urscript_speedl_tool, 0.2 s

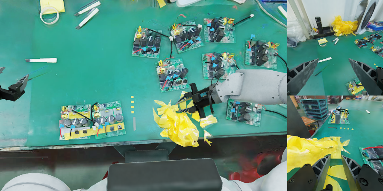R 143 869 184, -78 60 -17, -22 -1 98, 26. L -406 645 243, 24 56 79, 96 0 -29, 83. Camera 898, 0 97 26, 100 0 0

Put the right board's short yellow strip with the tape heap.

speedl(in_tool([0.002, 0.001, 0.000, 0.01, 0.01, 0.01]), a=5) # right
rq_move(194) # right
speedl(in_tool([0.000, 0.000, 0.000, 0.00, 0.00, 0.00]), a=5) # left
rq_move(0) # left
